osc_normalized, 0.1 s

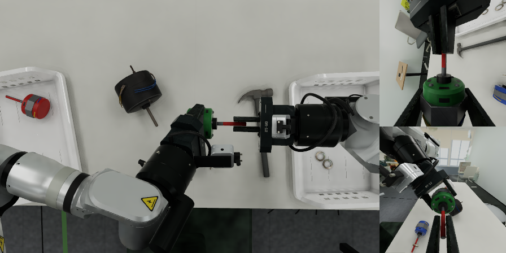R 317 -103 307, 0 98 -18, 100 1 7, 8. L 313 -17 295, 62 -40 -67, -77 -12 -63, 70. Camera 303 -3 896, 1 1 -100, 2 -100 -1

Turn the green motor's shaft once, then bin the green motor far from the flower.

[0.001, 0.004, -0.004, 0.000, 0.000, 0.000, 0.28, 0.003, -0.001, 0.001, 0.000, 0.000, 0.000, -0.24]
